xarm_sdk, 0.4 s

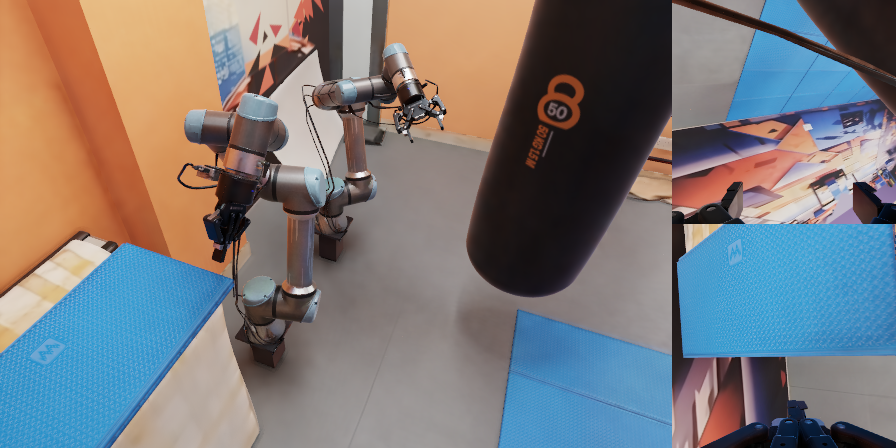R 157 -615 932, -4 -62 -78, 7 78 -62, 0. L 425 35 916, 57 -69 -44, 81 41 42, 88. Camera 614 -1097 1570, -29 69 -67, 92 39 0
right.set_servo_cartesian([156.7, -615.3, 931.5, -141.5, 0.9, 175.3])
right.set_gripper_position(0)
left.set_servo_cartesian([425.1, 34.5, 916.2, 136.0, 52.7, 79.1])
left.set_gripper_position(850)

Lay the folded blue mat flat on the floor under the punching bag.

right.set_servo_cartesian([148.9, -622.1, 941.0, -140.3, 0.1, 174.8])
left.set_servo_cartesian([421.8, 24.5, 925.9, 133.4, 52.7, 74.9])
